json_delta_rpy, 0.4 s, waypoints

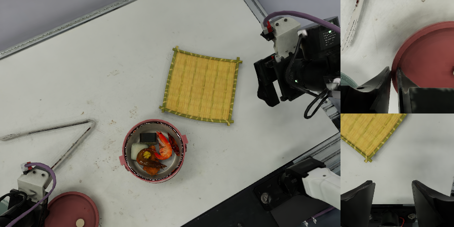R 237 -321 204, 48 0 -88, 1 -100 0, 54. L 257 301 63, 28 -28 -92, -70 -71 0, 8. Camera 158 2 775, 23 -14 -96, -48 -88 1

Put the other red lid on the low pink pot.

{"right": {"position": {"x": -0.3, "y": 0.1, "z": -0.1}, "rotation": {"roll": -0.1, "pitch": 0.1, "yaw": 0.0}, "grip": 0.60}, "left": {"position": {"x": 2.8, "y": -58.6, "z": 155.3}, "rotation": {"roll": -0.9, "pitch": -0.2, "yaw": 2.8}, "grip": 0.00}}
